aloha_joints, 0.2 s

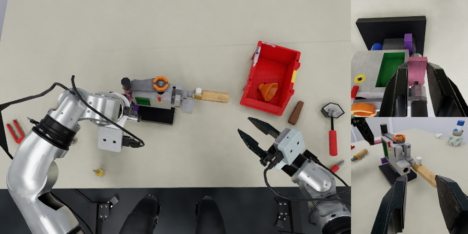R joints -60 -106 86 -18 93 -31 34, 298 -146 185, 61 78 -12, 79 -62 0, 31. L joints -100 56 -73 21 18 -66 -70, 330 127 137, 27 -2 -96, 11 99 1, 19. Camera 137 -6 823, 26 2 -97, 8 -100 0
[-1.743, 0.983, -1.267, 0.366, 0.310, -1.156, -1.224, 0.23, -1.046, -1.854, 1.500, -0.317, 1.626, -0.542, 0.595, 0.38]

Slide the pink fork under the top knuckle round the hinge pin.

[-1.744, 0.980, -1.271, 0.369, 0.318, -1.155, -1.228, 0.07, -1.046, -1.854, 1.500, -0.317, 1.626, -0.542, 0.595, 0.38]
